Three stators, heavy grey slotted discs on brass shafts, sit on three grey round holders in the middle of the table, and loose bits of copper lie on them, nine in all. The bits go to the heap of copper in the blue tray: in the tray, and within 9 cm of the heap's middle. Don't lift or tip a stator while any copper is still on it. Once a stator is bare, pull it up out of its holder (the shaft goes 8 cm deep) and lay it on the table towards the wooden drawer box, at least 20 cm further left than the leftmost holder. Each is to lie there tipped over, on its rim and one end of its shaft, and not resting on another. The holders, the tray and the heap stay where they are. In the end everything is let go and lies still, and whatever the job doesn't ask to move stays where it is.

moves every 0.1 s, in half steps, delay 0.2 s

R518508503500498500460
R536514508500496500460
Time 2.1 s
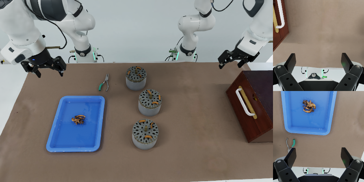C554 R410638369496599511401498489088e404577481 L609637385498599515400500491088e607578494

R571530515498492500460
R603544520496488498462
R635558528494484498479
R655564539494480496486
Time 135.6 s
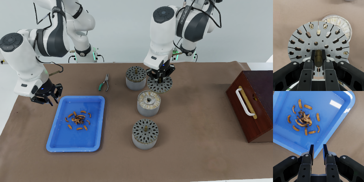C554 R405669355500600501416500445021e403580473 L534657381513599505403514482016e590586478

L655550533515486441490
L645564530517484439490
L635568526517486441490
L629568523516486445490
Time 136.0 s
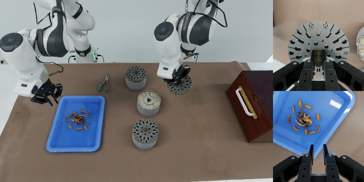C554 R405669355500600501416500445021e403580473 L559663384541590514413543477016e590587476

L617564521514488451490
L609558523514490457490
L587554522512494462490
L569550521511496468490
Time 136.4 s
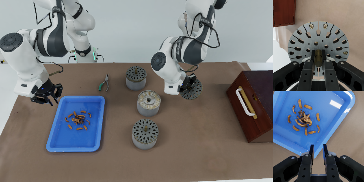C554 R405669355500600501416500445021e403580473 L577678386562575524430566475016e588592469

L547544518509498476490
L533538515507498482490
L523528513505500488490
L520520509504502492490
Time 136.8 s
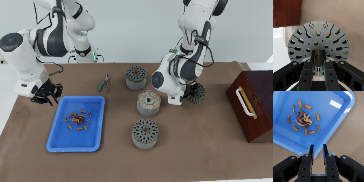C554 R405669355500600501416500445021e403580473 L586690388570565530440576475016e587597463

L518508507502504494490
L518500507502504494490
L518494507502504496490
L518494507504504496490
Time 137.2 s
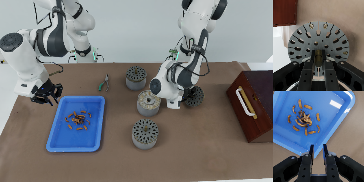C554 R405669355500600501416500445021e403580473 L586698388572563531443578475016e586600460

L518494507504504496490
L518500507504502496490
L518506507
L518512507
L518512507
L518510507
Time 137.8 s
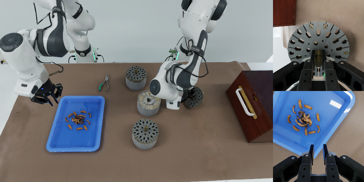C554 R405669355500600501416500445021e403580473 L586699388572562530443578475016e585600460

L518510507
L518510509
L518510509
L518510509
L518508507
L516506507
L514504507
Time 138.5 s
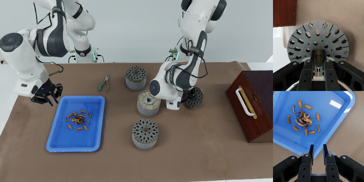C554 R405669355500600501416500445021e403580473 L587699388573562530444579475016e585600460

L510502506
L504502504
hold
hold
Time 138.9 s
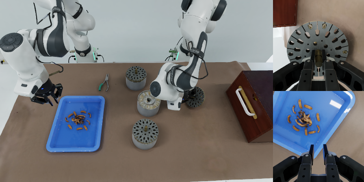C554 R405669355500600501416500445021e403580473 L588700389574560531445580475016e585601460

hold
hold
hold
hold
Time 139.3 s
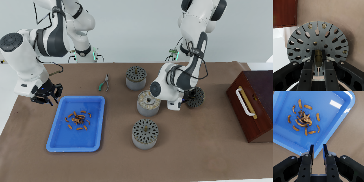C554 R405669355500600501416500445021e403580473 L588700389574560531444580477016e585601460

hold
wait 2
L498500502500500502535
L498500502500500502535
L490492500500500502535
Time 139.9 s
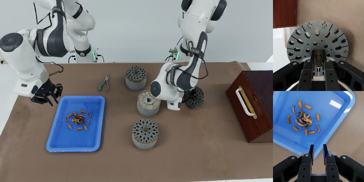C554 R405669355500600501416500445021e403580473 L589700389574560531444580477016e585600460

L484482495500498500524
L465466486500498500511
L445454480
L419434479500500502500
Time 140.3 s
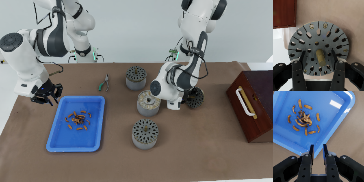C554 R405669355500600501416500445021e403580473 L588700388573561530443579477051e585600460

L397424478500500506500
L382412507499502518500
L374402535497504528500
L371400565494506540500
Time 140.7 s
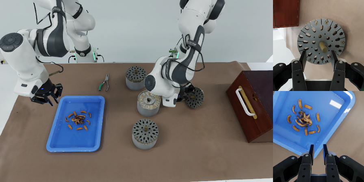C554 R405669355500600501416500445021e403580473 L579691386573563527441577476051e583599462

L374394587492510546500
L374412603488512552500
L373436613486514555500
L373470621486516557500
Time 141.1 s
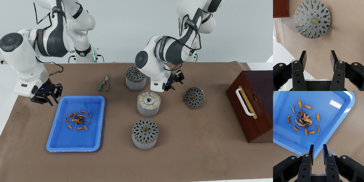C554 R405669355500600501416500445021e403580473 L558677394559578522426563477051e584592472

L373494623486516557500
L373510623486516555500
L373516621486514553500
L379514615486512545500
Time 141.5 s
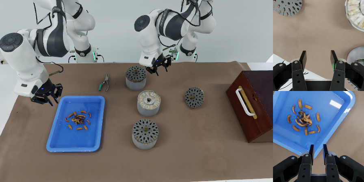C554 R405669355500600501416500445021e403580473 L536670410533594511409535480051e590581491

L383512609488512540500
L400508594491510532500
L413504578495508524500
L434502555497504516500
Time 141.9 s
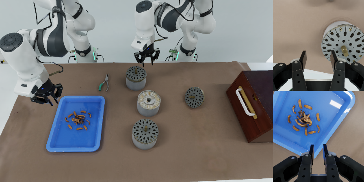C554 R405669355500600501416500445021e403580473 L517673427510599502402510484051e594577506

L446500540499502512500
L463498524502498508500
L473496517502498506500
L480496511
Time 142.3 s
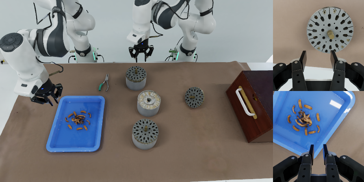C554 R405669355500600501416500445021e403580473 L509674435502600499401502488051e596576511

L482494511
L484494511
L484494511
L486494509
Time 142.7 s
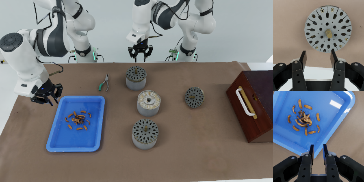C554 R405669355500600501416500445021e403580473 L508674435501600499401501488051e596576511

L488494507
L492494504
L494496500
L496496498
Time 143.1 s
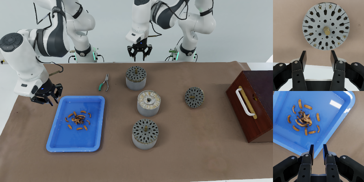C554 R405669355500600501416500445021e403580473 L507674437500600500401500488051e596576511

L496498498
hold
hold
hold
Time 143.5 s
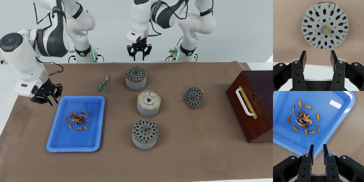C554 R405669355500600501416500445021e403580473 L506673437499600500401499487051e596576512

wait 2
L493506482502500498495
L486508463502500498495
L478532445502500498495
L477556431
L485576439
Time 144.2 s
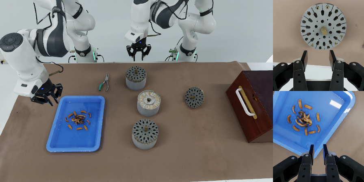C554 R405669355500600501416500445021e403580473 L505673435499600500401499487046e595577510

L488588451
L493580468
L499566476
L505548482494502498500
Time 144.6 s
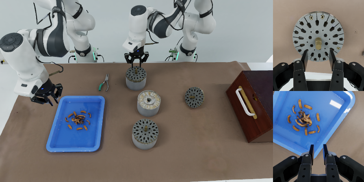C554 R405669355500600501416500445021e403580473 L502681430499600502401499487046e591578502

L509536484492502498500
L510524488492502498500
L510516488492502498500
L510512488492502498500
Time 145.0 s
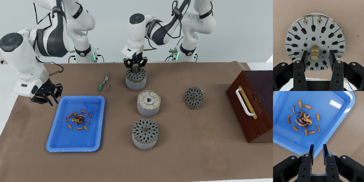C554 R405669355500600501416500445021e403580473 L501689428499600504401499486046e589580497

L510510488492502498500
L510510490492502498500
L512510491492502498500
L510510492
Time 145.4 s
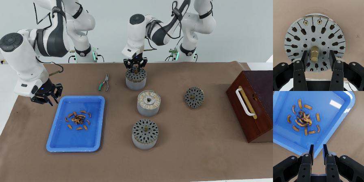C554 R405669355500600501416500445021e403580473 L501690428498600503401499486046e589580497

L508506496
L506500498
L504498498
L502496498
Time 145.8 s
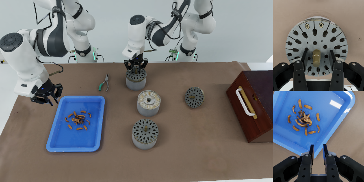C554 R405669355500600501416500445021e403580473 L502691427499600500401500487046e589580497

L502496500
L502496500
L502496500
L502496500
L502496500
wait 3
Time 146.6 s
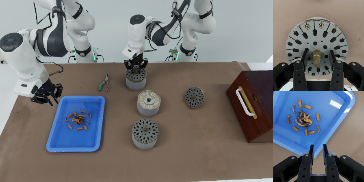C554 R405669355500600501416500445021e403580473 L502691427499600500401499487046e589580497

hold
hold
L502500502502500498460
L502500502502500498460
L502500502502500498460
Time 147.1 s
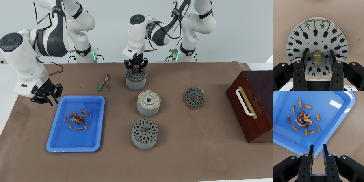C554 R405669355500600501416500445021e403580473 L502691427499600500401499487045e589579497

L500498502502500498474
L498498500500500500485
L498498500500500500485
L498498500500500500485
